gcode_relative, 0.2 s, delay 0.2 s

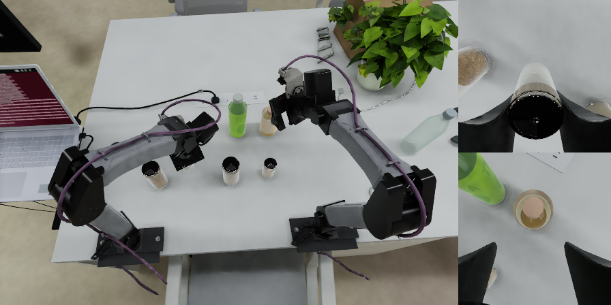R 340 -207 172, 65 38 -66, 50 -87 0, 87. L 228 120 87, 38 22 -90, 42 -91 -4, 44. Camera -149 -9 853, 47 -1 -88, -6 -100 -2

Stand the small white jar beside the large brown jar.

T1 G91 G1 X0.0 Y0.0 Z0.0 A0.0 B0.0 C0.0 S86.5
T2 G91 G1 X-10.5 Y-6.4 Z-8.0 A-0.2 B-0.4 C2.8 S0.0
